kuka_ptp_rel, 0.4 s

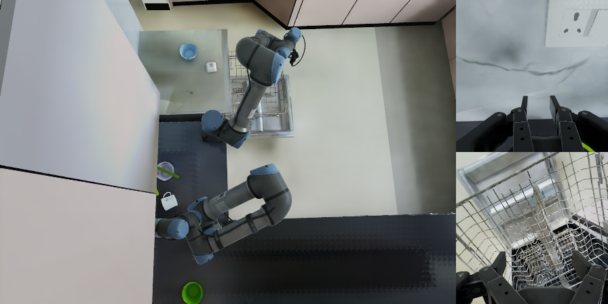R joints -212 -131 -93 -58 99 79, -393 -767 783, 25 9 -96, 37 91 18, 88. L joints -65 -36 -150 -28 68 13, 374 222 1161, 85 -2 -52, -2 -100 2, 32. Camera -76 141 2418, 0 -20 -98, -100 2 0

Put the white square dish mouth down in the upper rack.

R: PTP_REL {A1 0.91, A2 0.60, A3 -0.13, A4 -0.47, A5 -0.21, A6 -1.32}
L: GRIP(32.3)
